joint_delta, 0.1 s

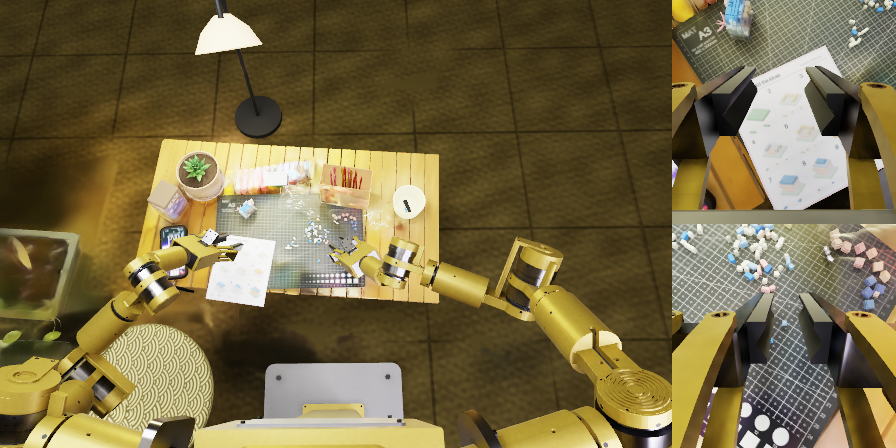R joints -50 83 25 -65 17 54 39, 485 -21 40, 48 33 -82, 57 -82 1, 20. L joints 69 74 -56 -103 -16 84 -18, 471 272 124, 41 -28 -87, -56 -83 0, 38. Camera 71 -33 1379, 34 1 -94, -1 -100 -2

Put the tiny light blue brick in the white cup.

R497501499506499492497499 L500500500500500500500501
